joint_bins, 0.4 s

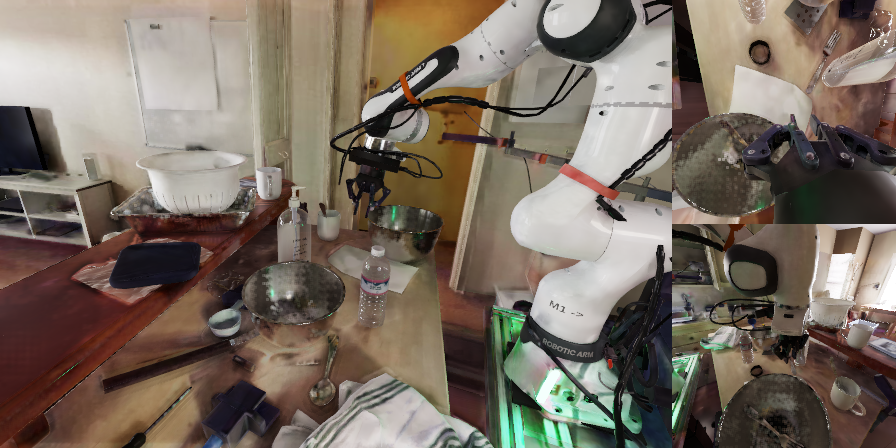R joints -87 5 58 -126 11 130 45, 490 -236 175, 13 17 -98, 98 12 15, 32. Camera 214 636 505, 35 -86 -38, -92 -39 4

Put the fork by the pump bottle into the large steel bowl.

150 164 115 140 118 129 166 94
